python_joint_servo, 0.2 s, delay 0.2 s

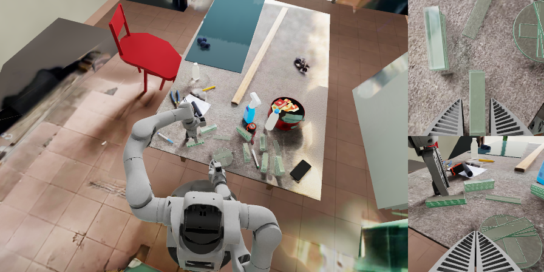R joints -112 0 -26 -142 -15 -44 -6, 418 -42 64, 83 17 -53, 21 -98 0, 0. L joints -19 24 104 -74 -51 61 -41, 576 88 61, 5 -13 -99, -93 -37 0, 43. Camera -161 -2 1323, 52 2 -85, 7 -100 2
right.servo_j([-1.961, 0.005, -0.449, -2.482, -0.254, -0.770, -0.103])
right.gripper.move(0.000)
left.servo_j([-0.324, 0.427, 1.815, -1.290, -0.888, 1.057, -0.715])
left.gripper.move(0.043)

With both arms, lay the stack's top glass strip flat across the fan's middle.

left.servo_j([-0.294, 0.425, 1.814, -1.285, -0.887, 1.045, -0.689])
left.gripper.move(0.044)
